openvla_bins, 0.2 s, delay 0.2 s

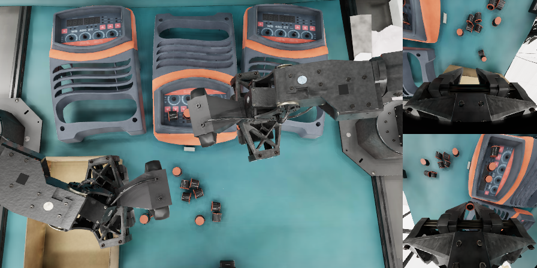R 82 -16 550, -13 21 97, -20 -96 19, 18. L -155 129 556, 8 17 98, 21 96 -18, 34. Camera 675, 1 -20 -98

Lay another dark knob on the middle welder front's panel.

118 118 131 129 128 131 13 132 140 132 128 128 127 141
